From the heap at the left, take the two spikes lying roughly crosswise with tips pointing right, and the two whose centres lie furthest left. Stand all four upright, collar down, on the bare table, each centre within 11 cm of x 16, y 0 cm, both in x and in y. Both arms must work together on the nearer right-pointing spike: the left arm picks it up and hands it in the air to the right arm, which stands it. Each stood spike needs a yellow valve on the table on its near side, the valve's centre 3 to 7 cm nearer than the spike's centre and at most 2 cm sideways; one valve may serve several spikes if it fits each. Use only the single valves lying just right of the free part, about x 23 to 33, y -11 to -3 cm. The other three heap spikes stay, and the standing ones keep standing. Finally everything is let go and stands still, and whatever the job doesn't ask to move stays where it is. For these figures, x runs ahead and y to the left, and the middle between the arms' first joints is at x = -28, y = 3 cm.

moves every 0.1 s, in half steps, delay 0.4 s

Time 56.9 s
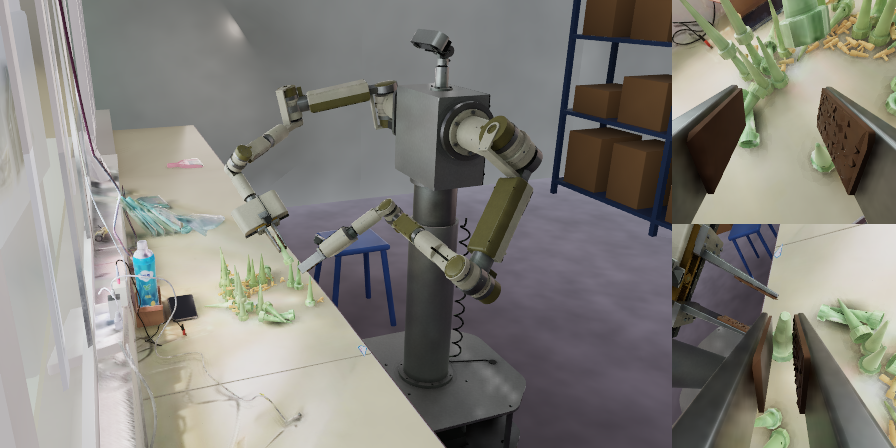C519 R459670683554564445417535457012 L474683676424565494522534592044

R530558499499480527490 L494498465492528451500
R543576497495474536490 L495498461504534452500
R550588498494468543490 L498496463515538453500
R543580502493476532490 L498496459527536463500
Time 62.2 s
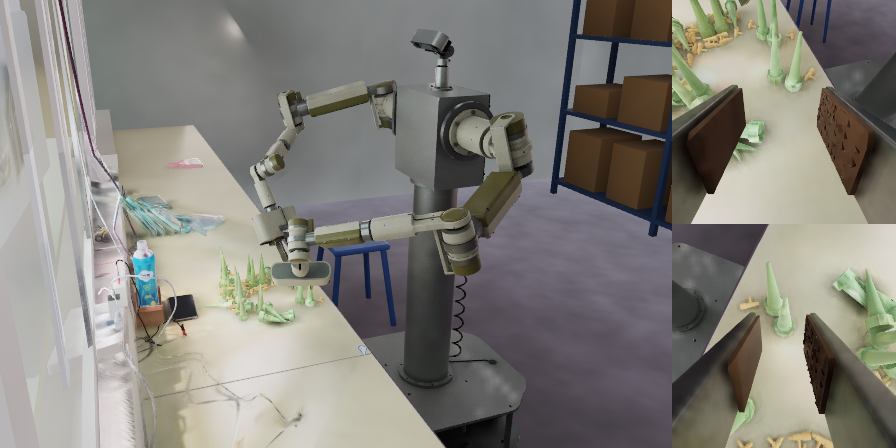C519 R466686690538583458426501433026 L474684651496561579600500505044

hold
hold
hold
hold
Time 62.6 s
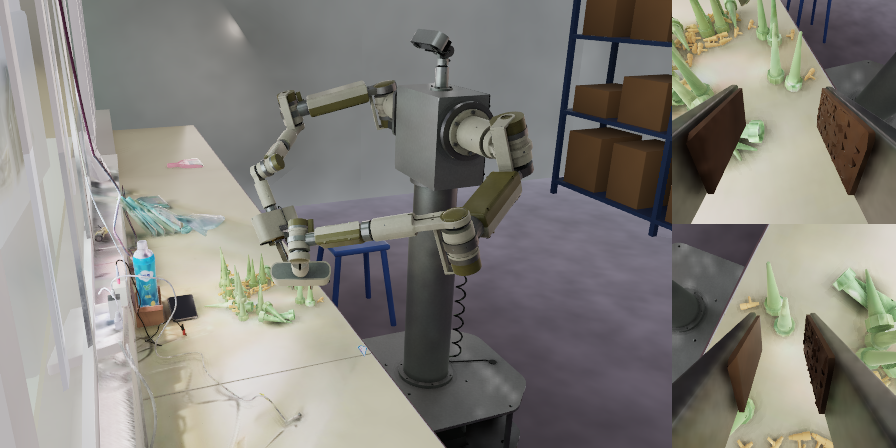C519 R466686690538583458426501433026 L474684651496561579600500505044

done
